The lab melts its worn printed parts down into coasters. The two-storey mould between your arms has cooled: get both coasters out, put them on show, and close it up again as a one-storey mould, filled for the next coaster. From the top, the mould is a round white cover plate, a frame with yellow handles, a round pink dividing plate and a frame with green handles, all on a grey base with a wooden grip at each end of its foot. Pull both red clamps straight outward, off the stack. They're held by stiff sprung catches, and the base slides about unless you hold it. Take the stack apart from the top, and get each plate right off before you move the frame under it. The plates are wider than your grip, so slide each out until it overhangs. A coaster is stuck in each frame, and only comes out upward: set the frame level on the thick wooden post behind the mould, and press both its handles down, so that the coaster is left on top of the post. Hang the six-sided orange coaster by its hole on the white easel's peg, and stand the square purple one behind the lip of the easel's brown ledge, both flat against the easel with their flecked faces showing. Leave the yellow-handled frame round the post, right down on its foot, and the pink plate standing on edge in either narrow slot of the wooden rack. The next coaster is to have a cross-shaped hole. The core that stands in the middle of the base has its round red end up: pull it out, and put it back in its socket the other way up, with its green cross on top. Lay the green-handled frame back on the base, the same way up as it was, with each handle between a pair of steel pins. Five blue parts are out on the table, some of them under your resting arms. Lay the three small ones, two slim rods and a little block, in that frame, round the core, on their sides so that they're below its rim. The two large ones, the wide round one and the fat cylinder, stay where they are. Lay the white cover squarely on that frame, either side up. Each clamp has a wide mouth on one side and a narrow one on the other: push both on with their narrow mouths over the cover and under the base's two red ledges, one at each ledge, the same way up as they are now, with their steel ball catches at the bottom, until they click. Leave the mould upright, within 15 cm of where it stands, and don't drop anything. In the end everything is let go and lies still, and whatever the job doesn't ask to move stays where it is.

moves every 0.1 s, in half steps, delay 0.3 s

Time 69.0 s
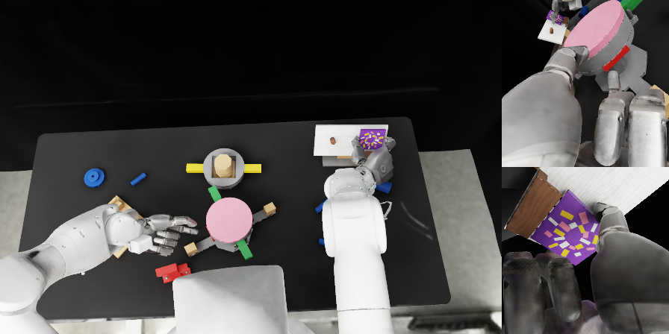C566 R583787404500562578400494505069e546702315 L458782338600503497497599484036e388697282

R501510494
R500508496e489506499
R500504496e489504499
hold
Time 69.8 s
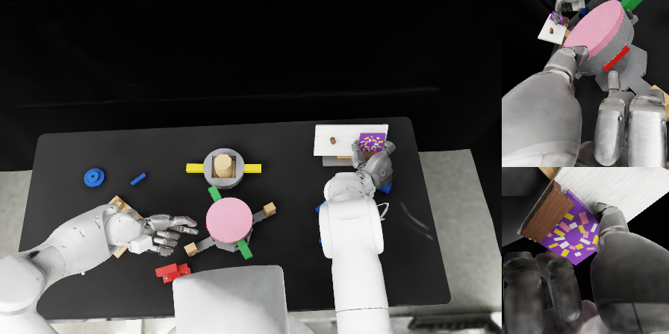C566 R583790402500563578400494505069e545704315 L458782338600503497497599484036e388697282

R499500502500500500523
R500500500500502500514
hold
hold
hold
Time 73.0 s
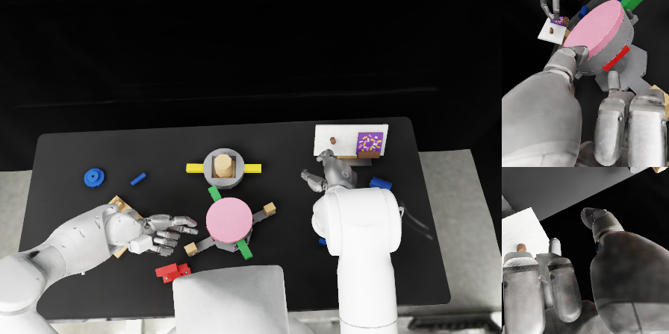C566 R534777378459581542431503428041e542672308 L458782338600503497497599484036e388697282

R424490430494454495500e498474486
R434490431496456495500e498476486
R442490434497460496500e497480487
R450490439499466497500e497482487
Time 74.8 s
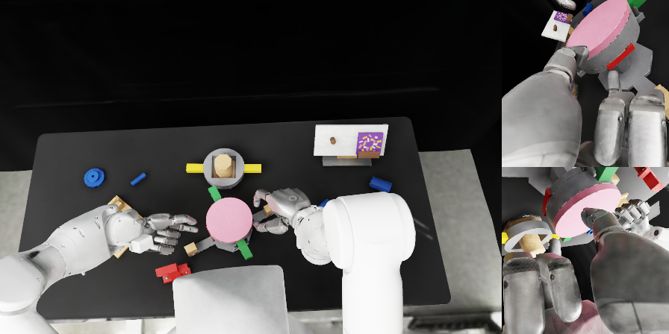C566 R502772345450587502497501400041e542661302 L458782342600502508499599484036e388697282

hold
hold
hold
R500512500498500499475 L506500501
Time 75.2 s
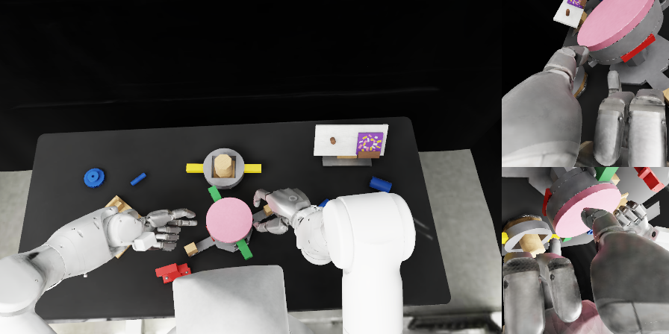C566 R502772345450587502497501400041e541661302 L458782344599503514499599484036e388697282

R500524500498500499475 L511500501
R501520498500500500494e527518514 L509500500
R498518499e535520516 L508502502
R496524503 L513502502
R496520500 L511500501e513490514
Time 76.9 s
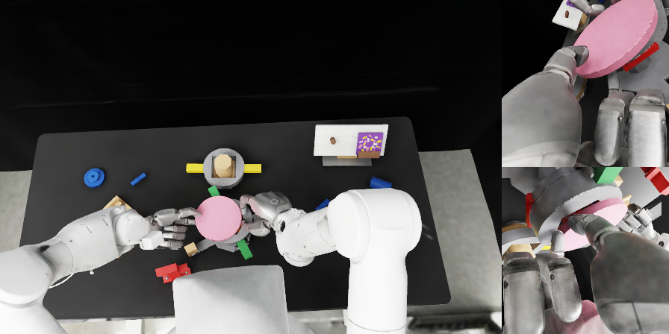C566 R491779345450587502497501400014e547669307 L462782345599503514499599484036e392695285

L499500502500500500495
L500500500500500500495
L500500500500500500495
R525466499499500502528 L496476500
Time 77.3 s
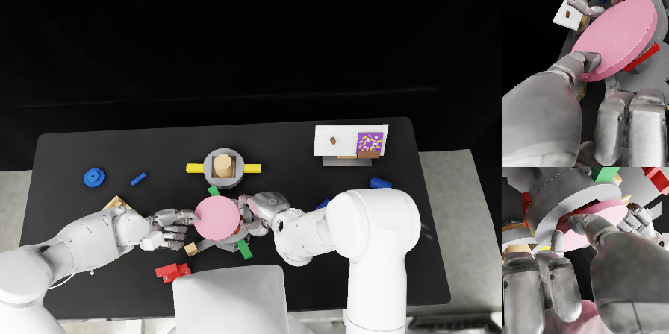C566 R490779345450587502497500400014e547669307 L462782345599503514500599484008e392695285

R550432499499500502528 L489454499
R554424469492514498514 L487440504
R550432438485528494500 L487438504
R527462460490518497500e533456458 L494462504e497470492
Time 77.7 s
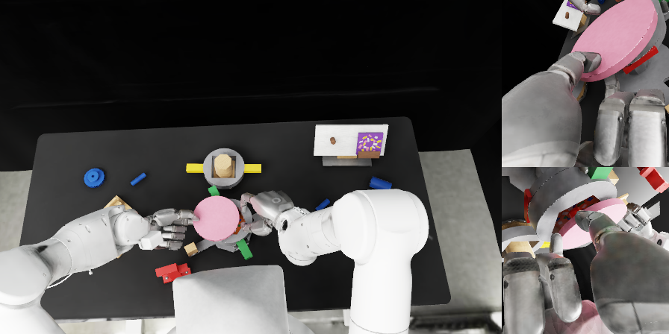C566 R494775345450587501497500400033e549665305 L461779344599503514499599484008e391692285

R505488494e521494490 L499490502e505484503
L503496499
hold
hold
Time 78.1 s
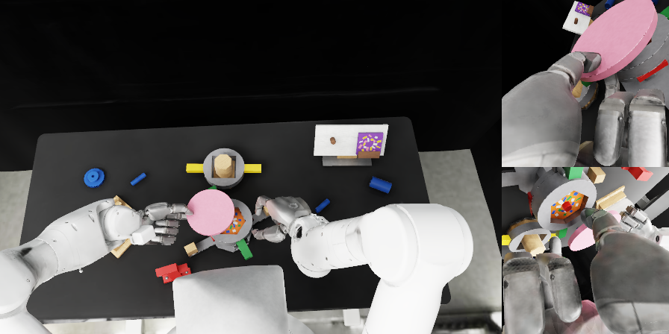C566 R502764337452588501485493401039e557653295 L459770345599503514499599484008e389686281

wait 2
L487496507504500505495e497494496
L457482523518502518495e494476486
L418462541532504534495e488452471
L389438555543502547495e484438456
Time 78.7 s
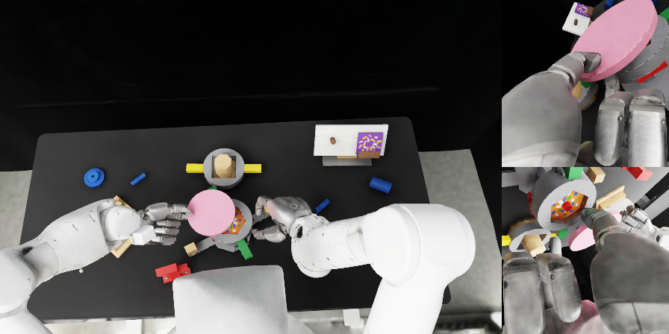C566 R502764337452588501484493401040e557653295 L459769345599504514498599485008e389684280

L367416562551502553495e482432443
L359398560553500554495e482436435
L364392552552498551495e484446431
L382396538546498546495e485458436
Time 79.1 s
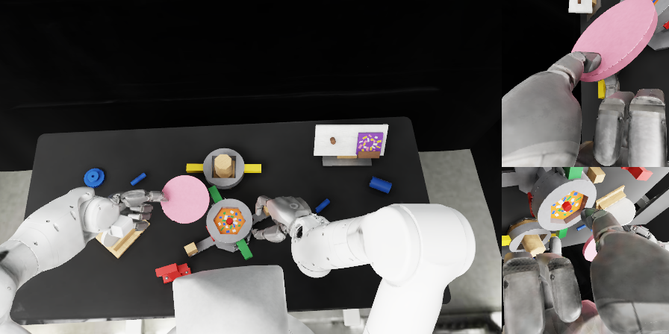C566 R502764337452588501484493401040e557653295 L440760354595528515470595510008e387676274

L410414526535498536495e488472449
L448444514521500520495e493486470
L482478504508500506495e497496489
L496496503
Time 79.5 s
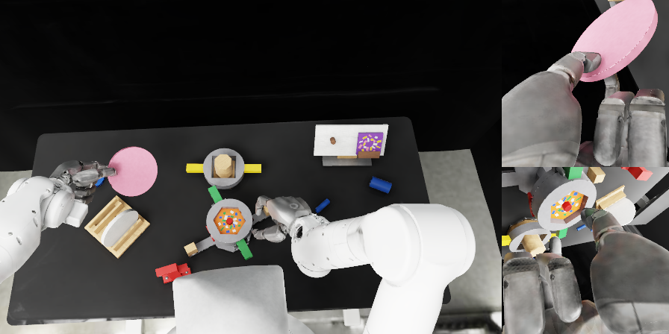C566 R502764337452588501484493401040e557653295 L411737364578554532437566542008e383665261

hold
hold
hold
L493524496496500512495e507496508
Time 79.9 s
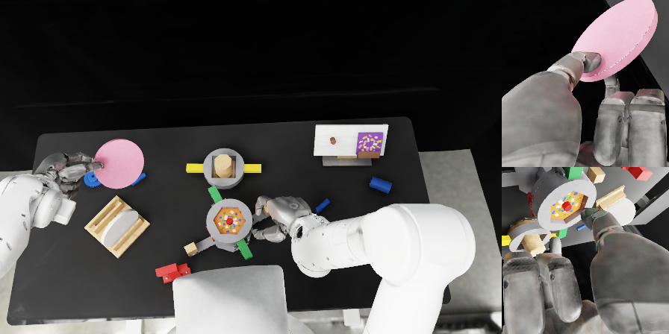C566 R502764337452588501484493401040e557653295 L408735365576555534436563544008e383664259

L472582484486502540495e524488532
L448634466479506572495e544484559
L430644457479514590495e562484577
L429620459481522589495e569492580
L445584467488526572495e564500569
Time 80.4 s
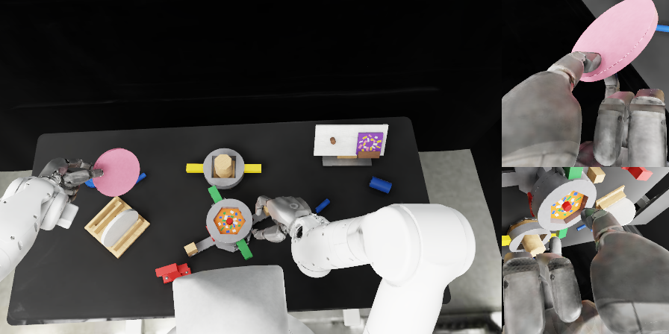C566 R502764337452588501484493401040e557653295 L403747362563572529424550541008e386662263

L471544483495520545495e543502544
L491514495498508517495e516502517
hold
hold
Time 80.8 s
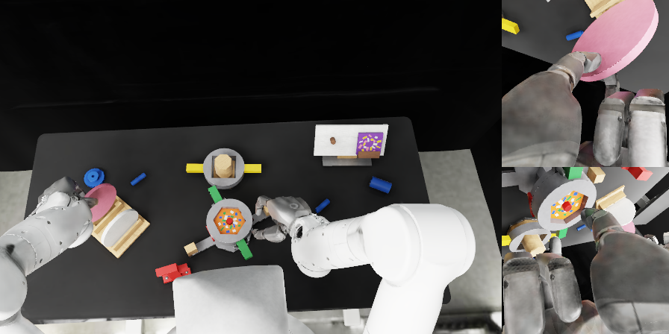C566 R502764337452588501484493401040e557653295 L390769355515598514414506551008e398661277

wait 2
L498510499
L498516499
L500516500
L502514501
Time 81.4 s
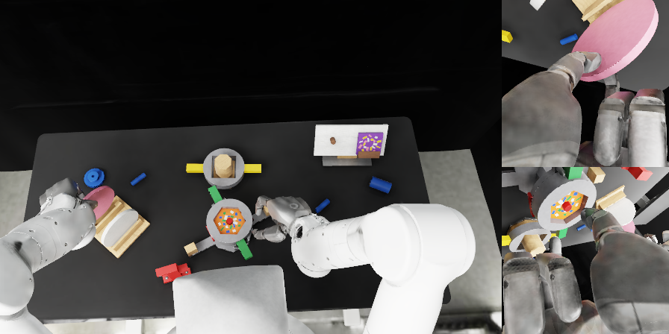C566 R502764337452588501484493401040e557653295 L390770354511599513415502552008e400661279

L500514500e517502515
L500512500e519502516
L502510501
L500510500
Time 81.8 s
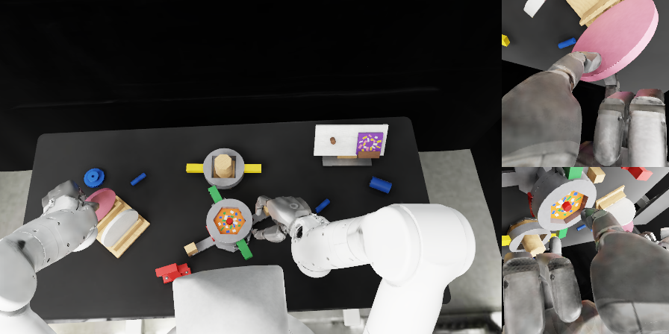C566 R502764337452588501484493401040e557653295 L390773354511599513415503552008e400663281

L500508500
L500508500
L500506500
L500506500
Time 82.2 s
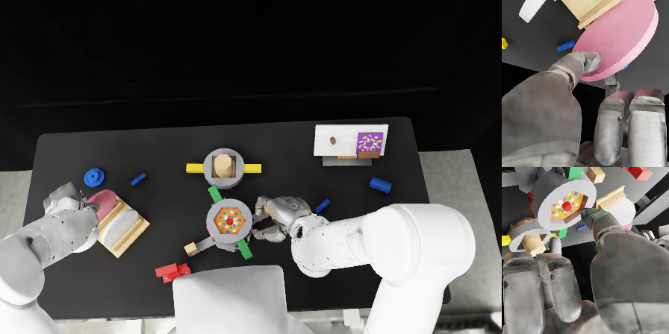C566 R502764337452588501484493401040e557653295 L390776354511599513415503552008e402664283

L501506503e511502510
L502508501e512502511
L500508500
L500508500
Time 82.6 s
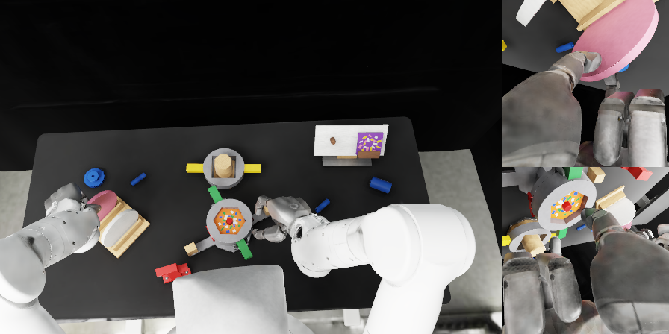C566 R502764337452588501484493401040e557653295 L390777354511599513415503552008e402665283

L500508500
L500506500
L500506500
L500506500
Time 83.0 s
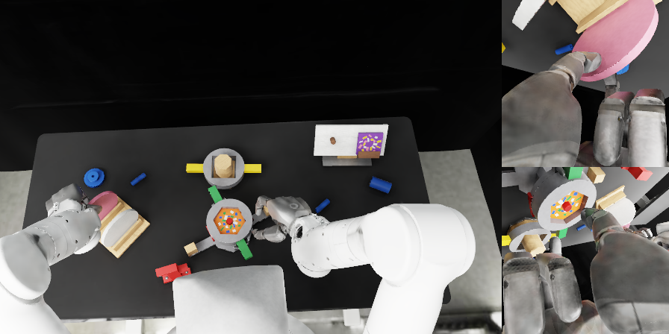C566 R502764337452588501484493401040e557653295 L390779354511599513415503552008e403666285

hold
hold
hold
hold
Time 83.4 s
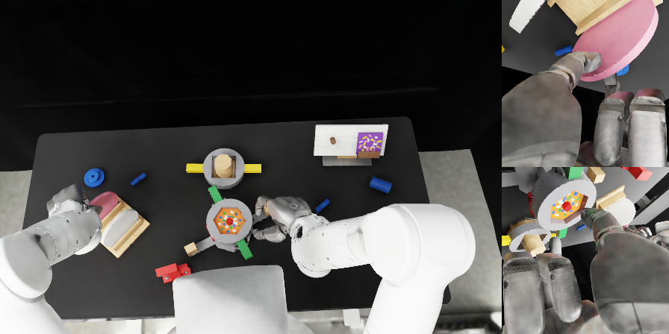C566 R502764337452588501484493401040e557653295 L390780354511599513415502553008e403667285

L500500500500500500529
L500500500500500500529
L500500500500500500520
hold
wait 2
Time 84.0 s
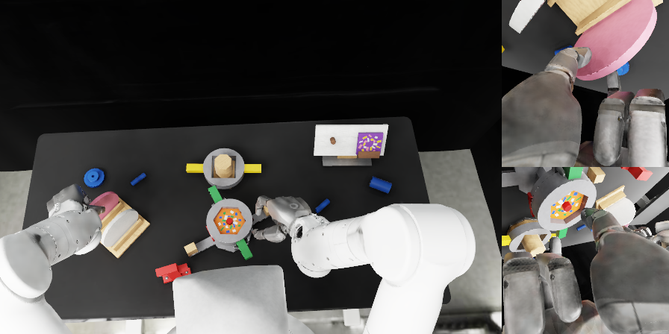C566 R502764337452588501484493401040e557653295 L390780354511599513415502553031e403666285

hold
L500454500500500500509
L500410500500500500509
L499436506502500501505
L501482503
hold
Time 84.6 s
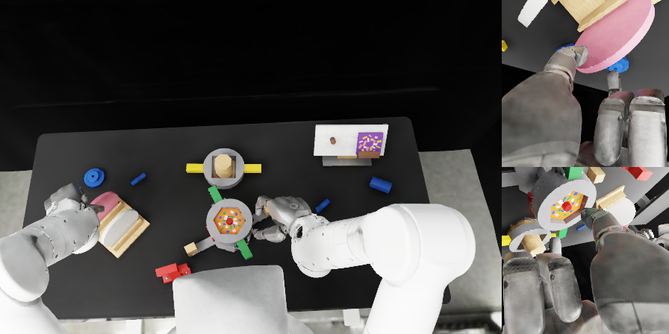C566 R502764337452588501484493401040e557653295 L390774354511599513415503552038e404663284

hold
hold
R498502504500502500500e496500503
R495504511498512499500e489502503
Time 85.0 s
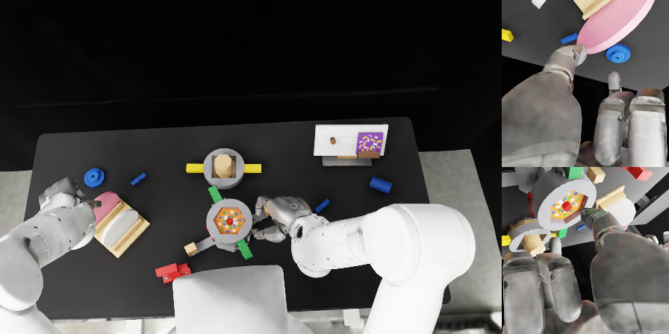C566 R502764337452588501484493401040e557653295 L390769354511599513415502552040e404659281

R493510519493526496500e483504507
R490514520488534496500e475506510
R487520512483542498500e468508510
R484526501479546498500e464512513
R480530486473548495500e462514512
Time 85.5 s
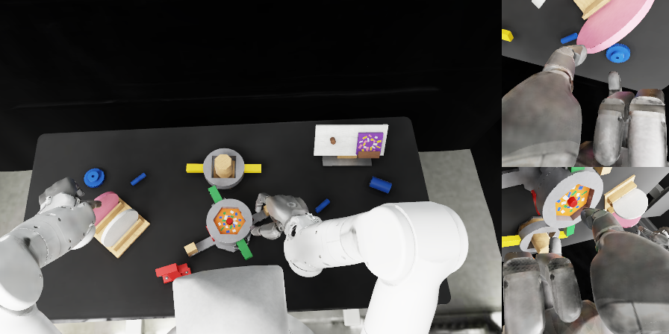C566 R501765340453588504471489405040e554654296 L390768354511599513415502552040e404659281

R480532469470548493500e462514512
R478534455469544495500e463514510
R476530445469538495500e467514508
R480524443471530496500e472510506
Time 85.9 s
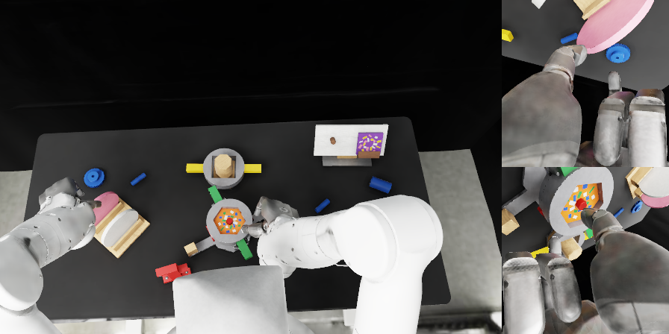C566 R497771339458590504439475425040e547656298 L390768354511599513415502552040e404659281

R483518451477524497500e478508504
R490510470486514497500e487506503
R497504489495504497500e495502502
hold
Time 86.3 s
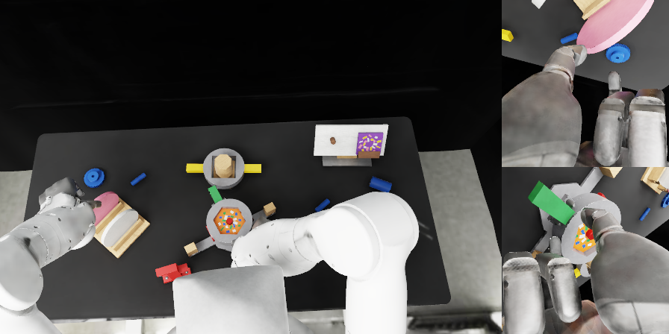C566 R492777326460592494420462453040e541659300 L390768354511599513415502552040e404659281

hold
hold
hold
L504498509502506501500e501502503
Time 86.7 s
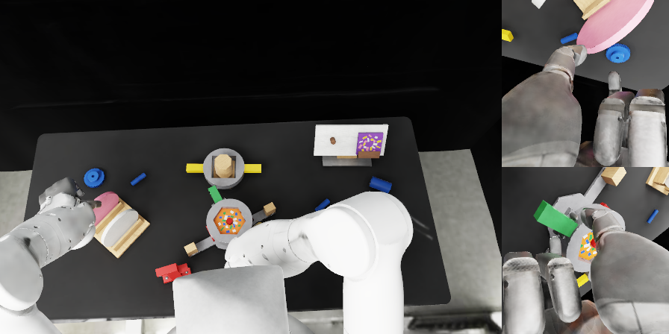C566 R492778325461592492419462456040e540659300 L390768354511599513415502552040e405659281

L525494531504522505500e509504509
L555488555509542509500e520508519
L584486572512560511500e530512529
L614490576513576514500e538518535
L643498567512588515500e543524538
L664508548508596515500e549528541
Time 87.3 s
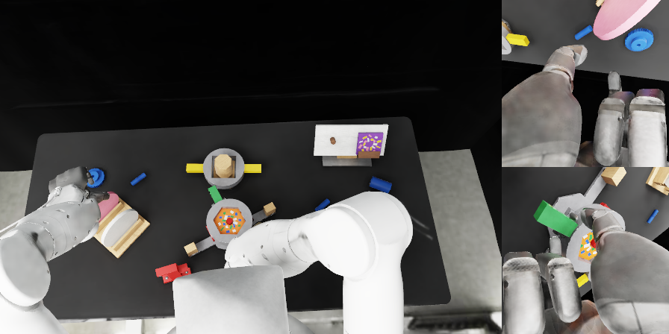C566 R492778325461592492419462456040e540659300 L398766363509598516430495571040e408660284

L671518522504598518500e552530538
L668528496502598519500e553534536
L657536475498596517500e552536534
L637540460496590516500e551536528
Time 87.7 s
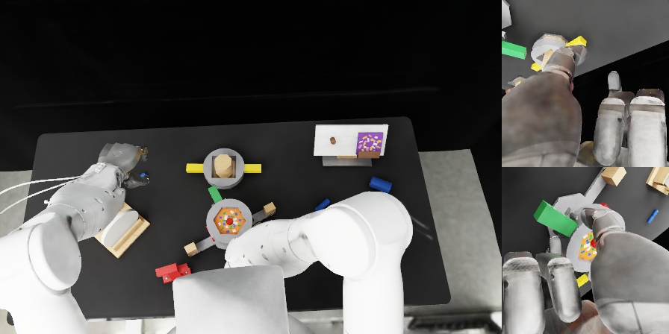C566 R492778325461592492419462456040e540659300 L430766376509598517491484598040e417665291

L610540453494578515500e545534523
L584536455494564515500e537528516
L557528464496546512500e528522512
L530516477497526505500e515512506
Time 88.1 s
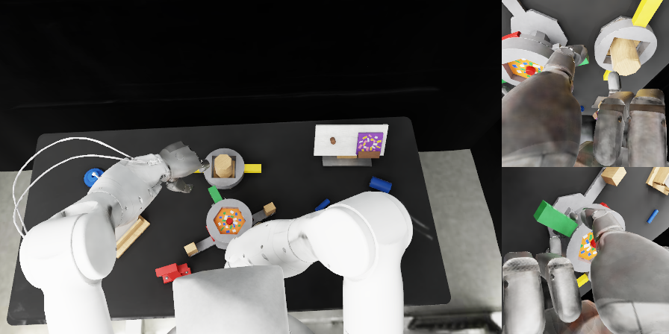C566 R492778325461592492419462456040e540659300 L461773370506599510559488580040e427672298

L511506492499510502500e505504503
hold
hold
hold
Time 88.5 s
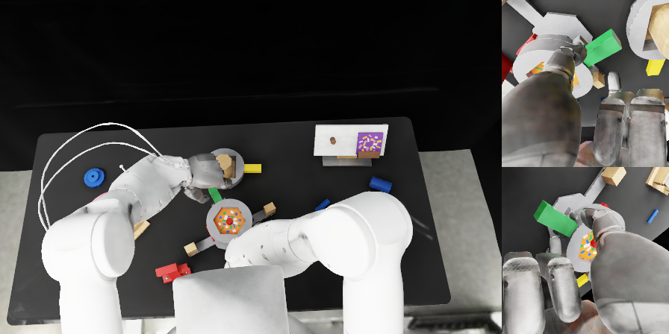C566 R492778325461592492419462456040e539659300 L472778364502600507580495560040e433676300

hold
R500512500 L501512498
R500524500 L500524500
R500528500 L500528500
R500528500 L500528500e475530505
R500528500e483516507 L501528498e471532503
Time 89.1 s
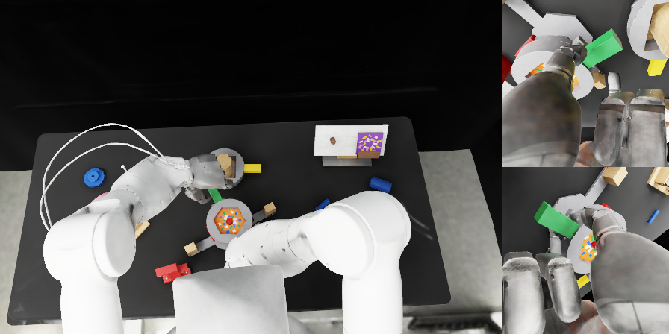C566 R492779325461592492419462456040e539661301 L472780363502600507580495559040e432678301

R500516500499500502460e486506502 L496516500498498499460
R498504499499500502460 L500504500498498499460
R498500499502500501481 L499500502500498500484
R498500499500500500481 L498502499499500502484
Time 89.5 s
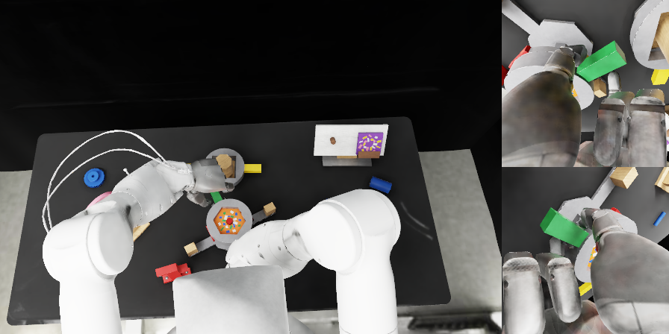C566 R492785325461592492419462456031e537665303 L472785363502600507581495559030e430683302

R500500500500500500481 L498502499499500502484
R501472498 L498472499
R500444500 L498444499
R501440534500492500490 L490440529503492499490
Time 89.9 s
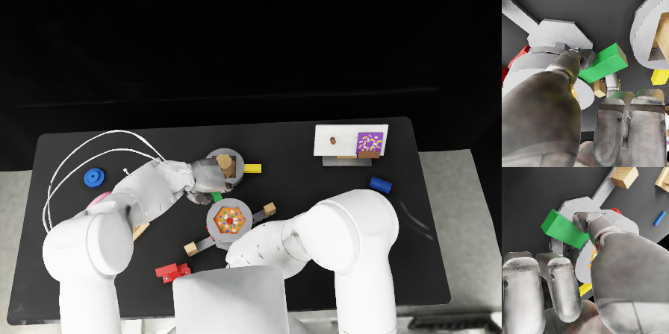C566 R492785325461592493419462456022e536664303 L472785364502600506581495559020e429682302

R504450563500484500490 L483448552501484498490e476496494
R506452573502480501490 L479450559500480500490e475504496
R505452570500480500490 L478452556500480500490
R504450572500482500490 L481452555502482501490
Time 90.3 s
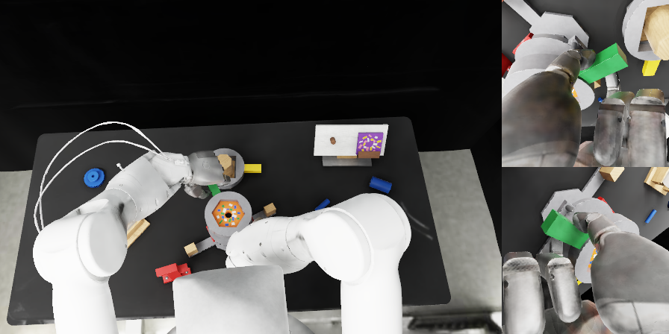C566 R492775329462592490421462452022e538657298 L471776367501600506578495563020e428678300

R506450573500482500490 L481452555502482501490
R503472542500490500490 L490472533500490500490
R502494510 L498494508e493506501
Le491504500
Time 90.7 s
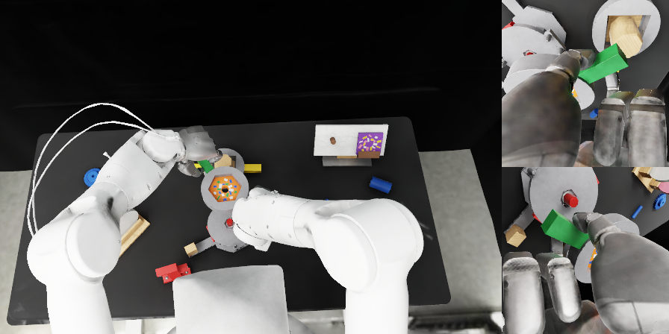C566 R493765345463592485429462441022e540653295 L466766379500600506568495573020e425679300

hold
hold
hold
R502504510500494500490 L495504504503494499490
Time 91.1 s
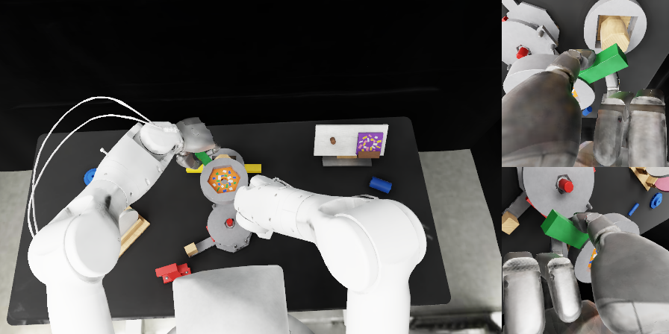C566 R493763348464592484430462439022e541652295 L466764381500600506566496575020e425679300

R505510521500488500490 L491508509503488499490
R506512523500486500490 L488510510500486500490
R506512523500486500490 L491512509500486500490
R506512523502486501490 L491512509501486498490
R503510515500490500490e515516514 L493508505501490498490e487510500
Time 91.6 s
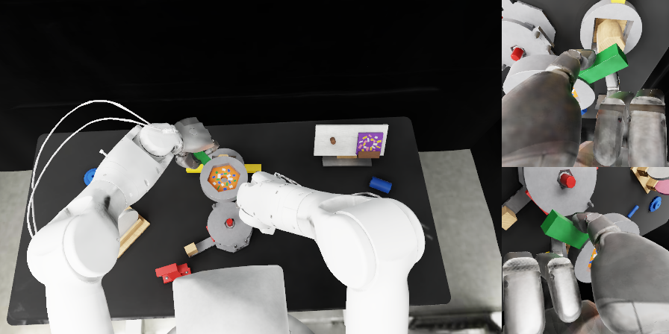C566 R494764351465592482434462435022e541654296 L464765383500600507561495579020e424680300

R503508517500490500490e515516514 L493508505500490500490
R504510522500488500490 L491510509500486500490
R503512524500486500490 L491510509500486500490
R503512524500486500490 L491512509500486500490
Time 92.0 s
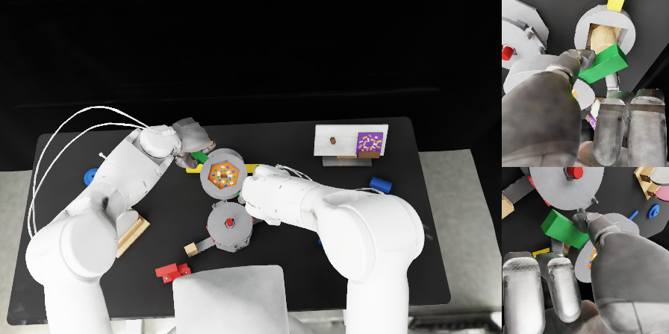C566 R495766355467592479440463429022e542657299 L463767384500600507554494584020e423681300

R503512524503486499490 L492512507503486499490
R503510517503490499490e515518514 L493508505503490499490
R503510517500490500490e519522516 L493508505500490500490
R504510522500488500490 L495510506500486500490
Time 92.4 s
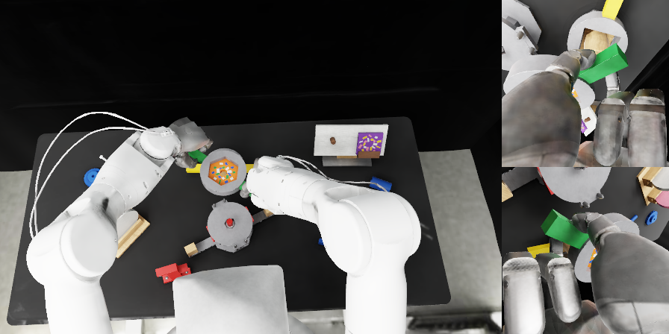C566 R496768361469592477448463423022e543661302 L461769386499600508545494589020e423682300

R503512524500486500490 L494510508500486500490
R503512524500486500490 L492510507500486500490
R503512524500486500490 L492512507501486498490
R503510517500490500490e518526514 L495510506501490498490
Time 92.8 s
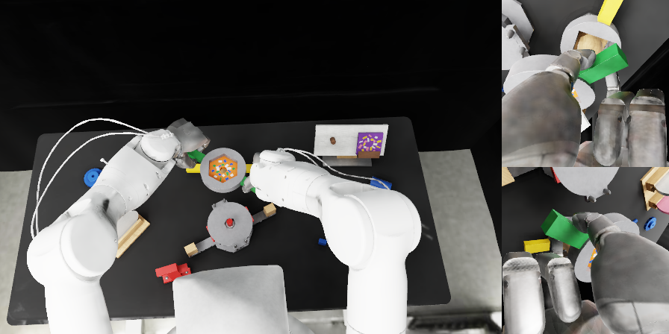C566 R497770365472593475455464418022e544665304 L459771387498600508537493593020e423683300

R501512516500490500490e520528514 L495508504500490500490
R502512523500488500490 L495510506502486501490
R502512526501486498490 L495512506502486501490
R503512524501486498490 L495512506500486500490
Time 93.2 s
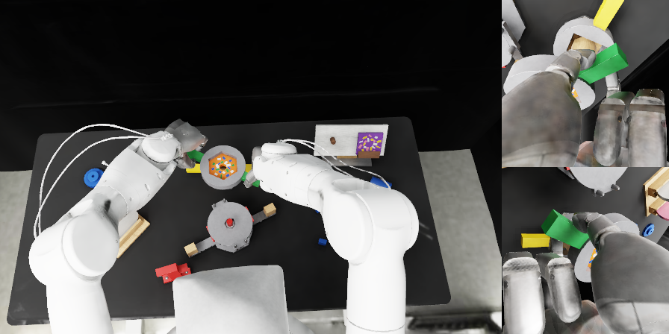C566 R497773371475593473463465414022e545670307 L458774389498600508527493596020e423685301

R502512523500488500490e511534514 L495510506501486498490
R502510519500490500490e516532513 L495508504501488498490
R502510519500490500490 L497510505500490500490
R502512523500488500490 L496510507500488500490
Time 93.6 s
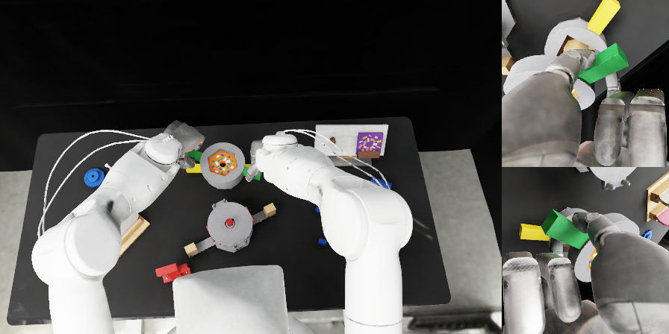C566 R498775376478593471472466410022e545676310 L457776390497600509517492598020e423686301

R501514525500486500490 L495512506502486501490
R499514524500486500490 L495512504503486499490
R500514522501488498490 L495512504501486498490
R501512521501490498490e503536508 L497510505500488500490
